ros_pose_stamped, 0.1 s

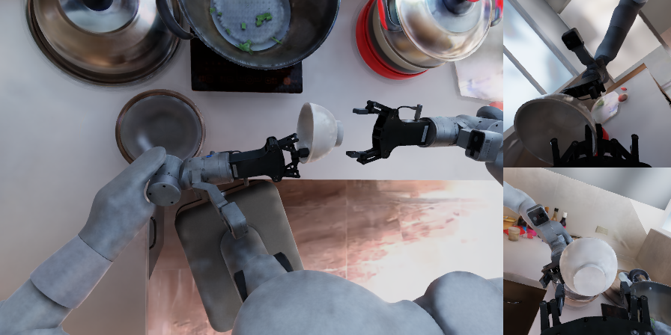R 321 -206 304, 29 96 5, 89 -28 34, 69. L 314 -111 264, -16 -96 22, -79 -1 -61, 4. Camera 356 82 766, -6 -18 -98, -32 -93 19
right_pose: {position: {x: 0.3211, y: -0.2063, z: 0.3041}, orientation: {x: -0.472, y: -0.503, z: -0.647, w: 0.324}}
right_gripper: {position: 0.0693}
left_pose: {position: {x: 0.3140, y: -0.1110, z: 0.2642}, orientation: {x: 0.221, y: -0.583, z: 0.674, w: 0.397}}
left_gripper: {position: 0.0042}

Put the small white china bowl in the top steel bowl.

right_pose: {position: {x: 0.3174, y: -0.2249, z: 0.3010}, orientation: {x: -0.478, y: -0.501, z: -0.646, w: 0.321}}
right_gripper: {position: 0.0703}
left_pose: {position: {x: 0.3140, y: -0.1109, z: 0.2641}, orientation: {x: 0.221, y: -0.583, z: 0.674, w: 0.397}}
left_gripper: {position: 0.0000}
